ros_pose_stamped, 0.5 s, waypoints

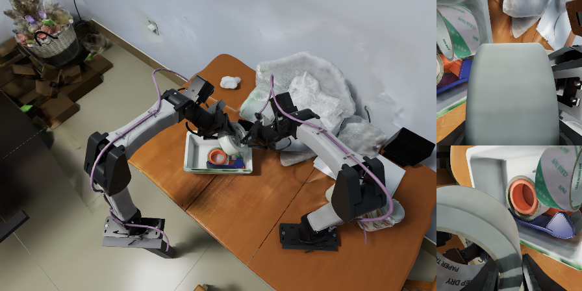R 274 -83 186, 3 70 -71, -6 -71 -70, 18. L 281 -15 225, -5 -70 -71, -4 -71 70, 46. Camera -165 -4 959, 48 2 -88, 4 -100 0
right_pose: {position: {x: 0.2739, y: -0.0828, z: 0.1857}, orientation: {x: -0.924, y: 0.036, z: -0.004, w: 0.381}}
right_gripper: {position: 0.0181}
left_pose: {position: {x: 0.2815, y: -0.0147, z: 0.2250}, orientation: {x: 0.925, y: -0.027, z: -0.015, w: 0.380}}
left_gripper: {position: 0.0455}

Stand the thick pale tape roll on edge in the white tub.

right_pose: {position: {x: 0.2737, y: -0.0821, z: 0.1848}, orientation: {x: -0.924, y: 0.036, z: -0.005, w: 0.380}}
right_gripper: {position: 0.0469}
left_pose: {position: {x: 0.2802, y: -0.0152, z: 0.2213}, orientation: {x: 0.925, y: -0.025, z: -0.020, w: 0.378}}
left_gripper: {position: 0.0002}
